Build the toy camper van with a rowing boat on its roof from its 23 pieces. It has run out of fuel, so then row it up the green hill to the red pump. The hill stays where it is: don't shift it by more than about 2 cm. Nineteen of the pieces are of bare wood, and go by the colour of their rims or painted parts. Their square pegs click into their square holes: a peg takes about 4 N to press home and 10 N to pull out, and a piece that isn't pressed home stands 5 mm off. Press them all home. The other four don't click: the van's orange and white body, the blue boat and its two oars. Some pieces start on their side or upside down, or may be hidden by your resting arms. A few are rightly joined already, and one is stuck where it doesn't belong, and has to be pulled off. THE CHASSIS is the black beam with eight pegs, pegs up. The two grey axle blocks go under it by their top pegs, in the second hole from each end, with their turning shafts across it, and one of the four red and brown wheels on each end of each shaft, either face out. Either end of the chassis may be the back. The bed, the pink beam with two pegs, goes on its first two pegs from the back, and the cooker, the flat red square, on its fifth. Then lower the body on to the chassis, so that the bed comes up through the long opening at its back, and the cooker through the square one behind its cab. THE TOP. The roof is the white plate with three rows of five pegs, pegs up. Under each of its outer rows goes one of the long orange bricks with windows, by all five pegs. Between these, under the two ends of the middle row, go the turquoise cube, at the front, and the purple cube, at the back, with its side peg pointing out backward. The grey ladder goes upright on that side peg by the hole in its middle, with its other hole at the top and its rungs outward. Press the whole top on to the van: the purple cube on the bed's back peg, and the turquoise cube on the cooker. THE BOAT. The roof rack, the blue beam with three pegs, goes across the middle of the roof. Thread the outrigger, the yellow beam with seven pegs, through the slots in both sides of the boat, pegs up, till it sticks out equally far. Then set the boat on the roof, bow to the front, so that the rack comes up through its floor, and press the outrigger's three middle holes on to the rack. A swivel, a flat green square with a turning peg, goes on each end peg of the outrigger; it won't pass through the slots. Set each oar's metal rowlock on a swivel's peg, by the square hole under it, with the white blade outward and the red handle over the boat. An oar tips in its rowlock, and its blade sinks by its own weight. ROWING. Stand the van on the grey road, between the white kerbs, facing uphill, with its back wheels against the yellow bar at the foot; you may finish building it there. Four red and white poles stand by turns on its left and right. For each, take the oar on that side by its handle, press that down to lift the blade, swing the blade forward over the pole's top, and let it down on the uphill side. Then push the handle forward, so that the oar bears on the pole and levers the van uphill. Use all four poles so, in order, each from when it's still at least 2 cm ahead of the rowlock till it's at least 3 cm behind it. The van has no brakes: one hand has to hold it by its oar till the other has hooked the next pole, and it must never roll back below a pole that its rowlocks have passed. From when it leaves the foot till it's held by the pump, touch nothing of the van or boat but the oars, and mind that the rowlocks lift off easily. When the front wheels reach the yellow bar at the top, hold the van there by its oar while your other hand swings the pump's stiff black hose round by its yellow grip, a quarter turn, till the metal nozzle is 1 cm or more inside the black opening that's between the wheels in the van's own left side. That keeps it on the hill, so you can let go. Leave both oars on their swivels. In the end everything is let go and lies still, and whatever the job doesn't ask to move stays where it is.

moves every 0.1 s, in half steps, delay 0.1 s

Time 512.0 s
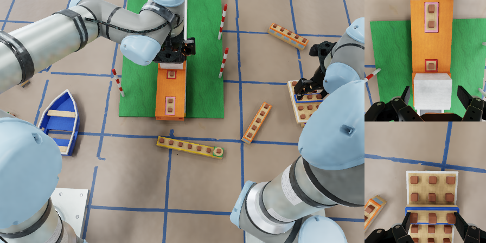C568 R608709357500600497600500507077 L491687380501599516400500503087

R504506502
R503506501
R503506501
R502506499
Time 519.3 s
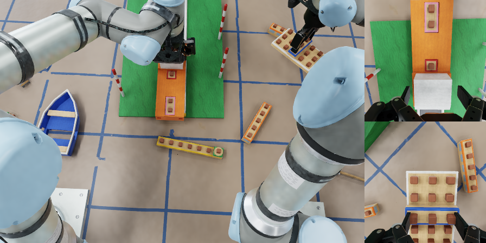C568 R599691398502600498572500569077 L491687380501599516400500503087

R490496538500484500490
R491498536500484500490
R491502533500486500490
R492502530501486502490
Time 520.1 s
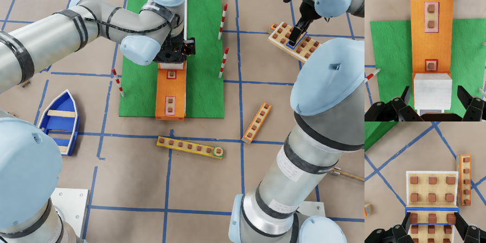C568 R598691406502600498563500578077 L491687380501599516400500503087

R492504520502490499490
R494502519502492499490
R495502518500492500490
R496500515
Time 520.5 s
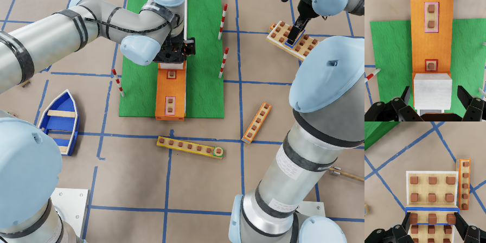C568 R597692408502600498560500580077 L491687380501599516400500503087

R496502512
R497504509
R496504508
R496504508500496500490
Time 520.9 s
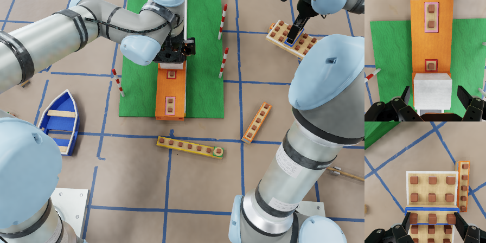C568 R597693409502600498558500581077 L491687380501599516400500503087

R495504506
R496504508
R497504507
R497504507
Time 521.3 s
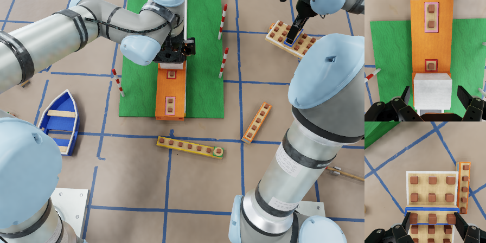C568 R596694410502600498558500582077 L491687380501599516400500503087

R497506507
R497506507
R497506507502498499490
R497504507
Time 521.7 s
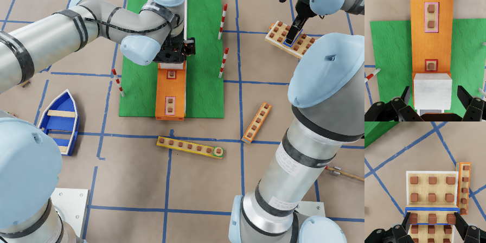C568 R596694410502600498557500582077 L491687380501599516400500503087

R497504507
R496504505
R497504502
R497502502
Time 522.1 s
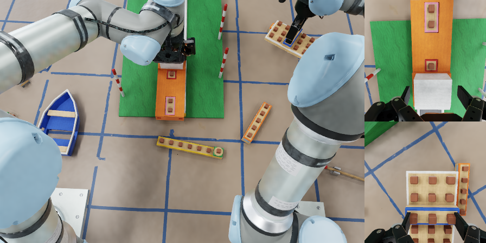C568 R596695411503600499557500582077 L491687380501599516400500503087

R496502501
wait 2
R501502512
R504502524
R506502530
R509502538
R511504541
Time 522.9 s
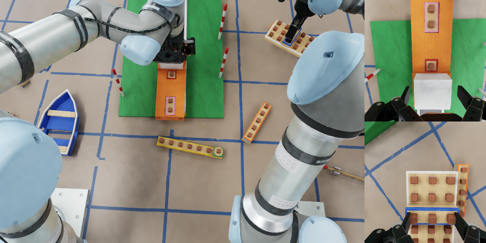C568 R597696413503600498557500582077 L491687380501599516400500503087

R511504544
R512504545
R513506547
R513508547
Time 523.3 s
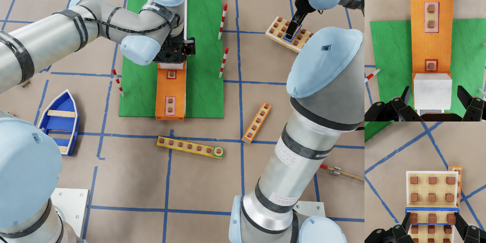C568 R598697418503600498557500582077 L491687380501599516400500503087

R512510545
R511512544
R510510535
R508514529
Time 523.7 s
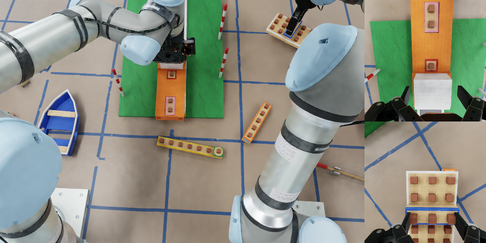C568 R600698423503600498557500582077 L491687380501599516400500503087

R506516523
R504518519
R504520517
R503518515
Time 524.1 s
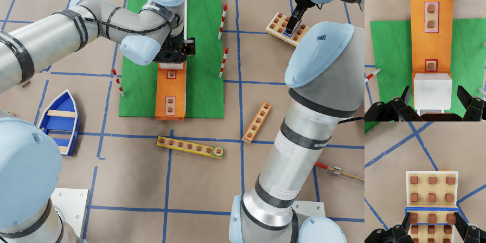C568 R600700426503600498557500582077 L491687380501599516400500503087

R502518510
R501516509
R501516504
R501514504
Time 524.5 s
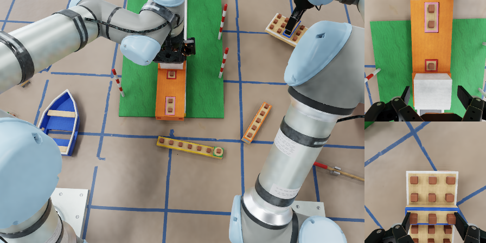C568 R601702427503600498557500582077 L491687380501599516400500503087

R499514503
R498514501
R500514500
R500512500
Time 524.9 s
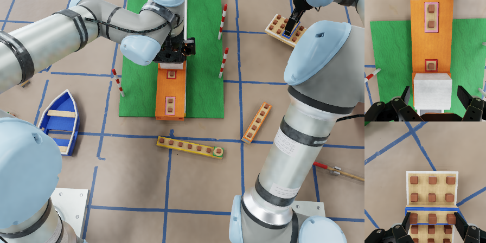C568 R601704428503600499557500582077 L491687380501599516400500503087

R500510500
R500510500
R500508500
R500508500
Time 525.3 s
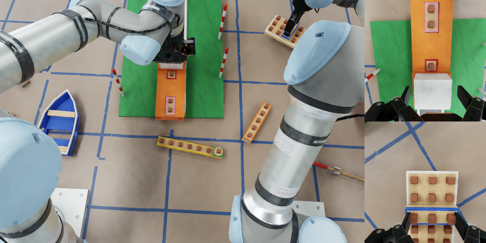C568 R601705428503600499557500582077 L491687380501599516400500503087

R498508501
R498508501
R499510498
R499510498
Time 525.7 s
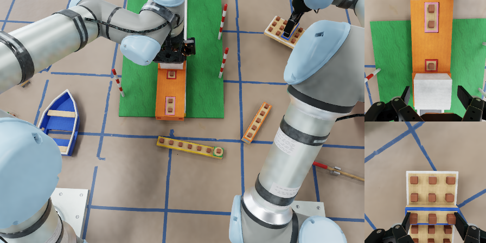C568 R601706428503600499557500582077 L491687380501599516400500503087

R499510498
R500508500
R500508500
R498506501
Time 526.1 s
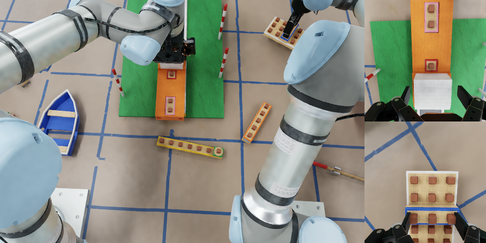C568 R601707428503600499557500582077 L491687380501599516400500503087

R498504501
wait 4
R501502502
R502502503
R502502503
R503502505
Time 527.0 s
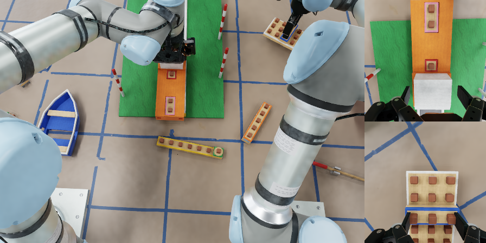C568 R601708428503600498557500582077 L491687380501599516400500503087

R502502503
R502504503
R502504503
R503506501
R503506501
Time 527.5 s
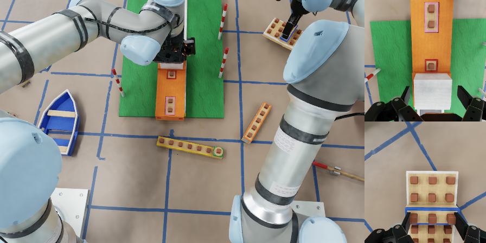C568 R601709428503600498557500582077 L491687380501599516400500503087

R503506501
R502508499
R502510499
R502508499
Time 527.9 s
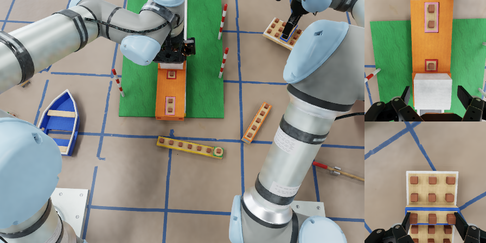C568 R601709428503600499557499582077 L491687380501599516400500503087

R501508497
R501508497
R501508497
R501508497
R501508497
R501508497
R501508497
R501508497
R501508497
R501508497
R501508497
R501508497
R501500497
R501492497
R499486496
R498482494
R498470494
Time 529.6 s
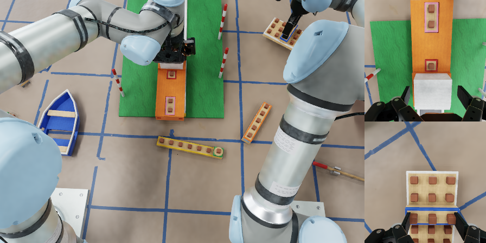C568 R601709428503600499557500583077 L491687380501599516400500503087

R499458496
R500456500
R500452500
R501450502
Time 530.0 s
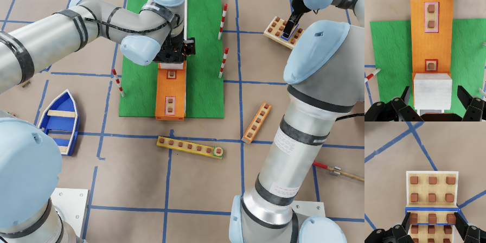C568 R601706427503600498557500582077 L491687380501599516400500503087

R501460502
R501468502
R501478502
R501484502
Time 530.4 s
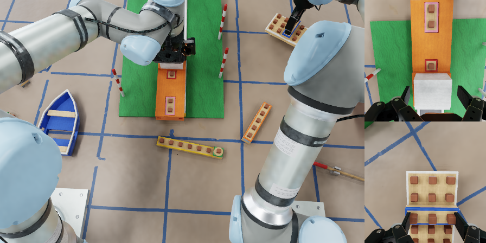C568 R601702427503600498557500582077 L491687380501599516400500503087

R501488502
R501490502
R501494502
hold
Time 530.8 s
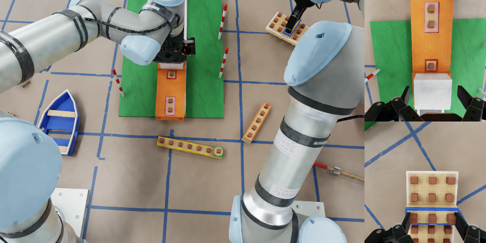C568 R601701428503600498557500582077 L491687380501599516400500503087

hold
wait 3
R497492492
R494484485
R495480482
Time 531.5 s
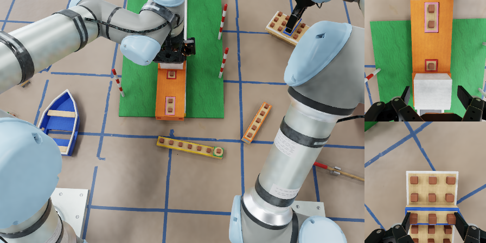C568 R601700428503600499556499583077 L491687380501599516400500503087

R492480474
R490480468
R489482464
R488484462
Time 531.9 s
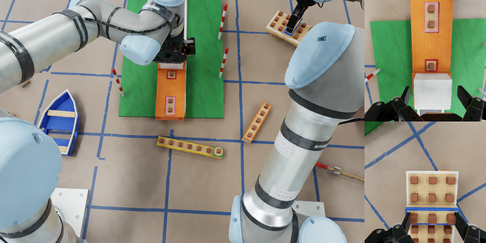C568 R600697425503600499556499583077 L491687380501599516400500503087

R488484462
R490488468
R491490470498498501490
R491494472
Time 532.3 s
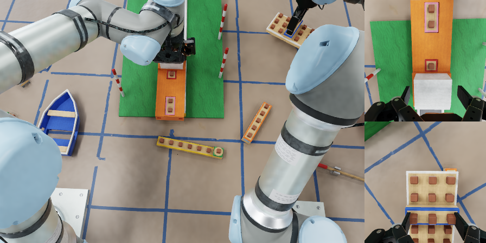C568 R599695421503600499556499583077 L491687380501599516400500503087

R492496474
R492496474
R493496476
R494498477
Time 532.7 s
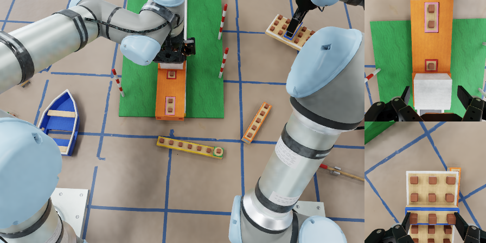C568 R598695418502600498556500583077 L491687380501599516400500503087

R494498480
R495498482
R495498482
R496500483
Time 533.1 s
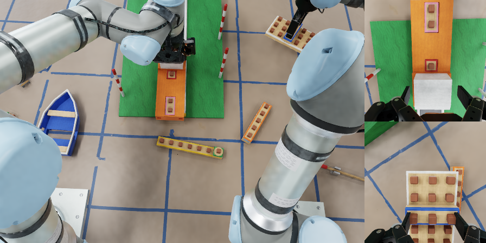C568 R597694416502600498556500583077 L491687380501599516400500503087

R495500486
R496500488
R498502490
R498502490
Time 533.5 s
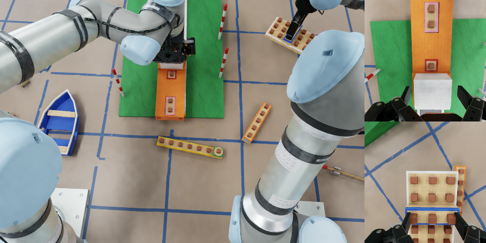C568 R597694414502600498556500583077 L491687380501599516400500503087

R498504490
R498504490
R497506492
R497506492
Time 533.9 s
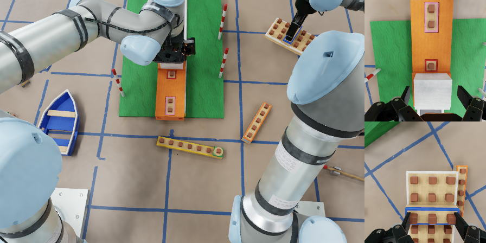C568 R596694413502600498556500583077 L491687380501599516400500503087

R497506492
R497506492
R496506491
R496506491
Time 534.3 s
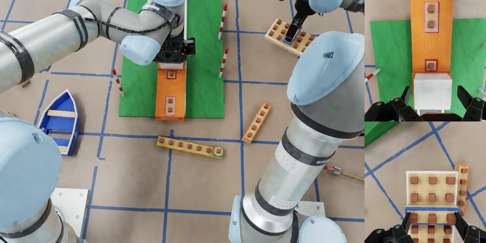C568 R596694413502600498556500583077 L491687380501599516400500503087

R496506491
R497504492
R498504494
R499502496
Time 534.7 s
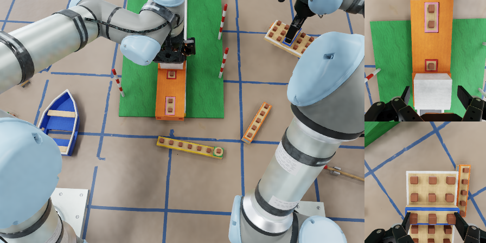C568 R596695412502600498556500583077 L491687380501599516400500503087

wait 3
R502504510
R508506521
R509506528
R511508536
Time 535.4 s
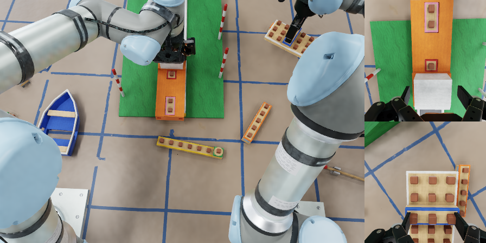C568 R596695412502600498556500583077 L491687380501599516400500503087

R513510540
R512510542
R514512544
R515514546
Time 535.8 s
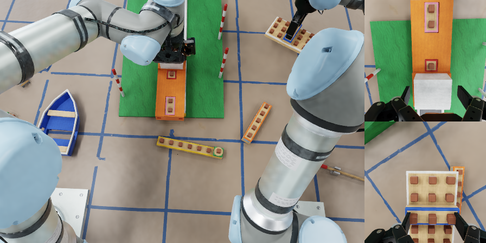C568 R598696417502600498556500583077 L491687380501599516400500503087

R515516546
R514516544499502498490
R512516542
R510514535
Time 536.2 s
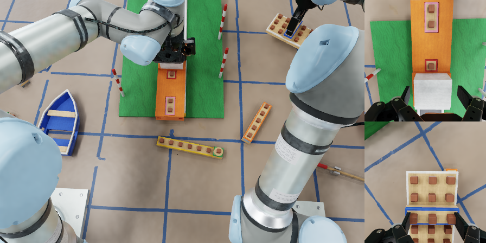C568 R599697422503600498556500583077 L491687380501599516400500503087

R508518529
R506522523
R504526519
R503528515
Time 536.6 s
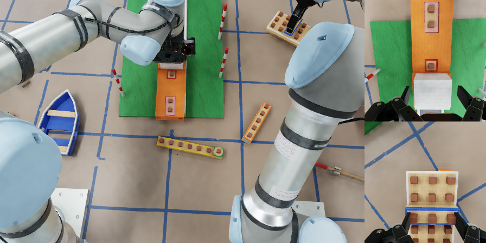C568 R601699426503600498557500582077 L491687380501599516400500503087

R502524513
R502524510
R500522507
R501522504
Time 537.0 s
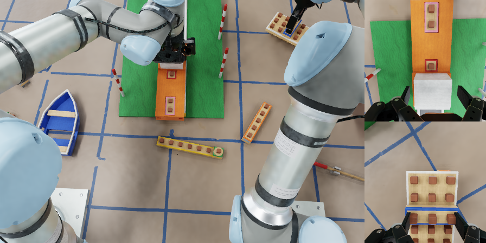C568 R601701427503600498557500582077 L491687380501599516400500503087

R499522503
R498522501
R497522499
R499520498
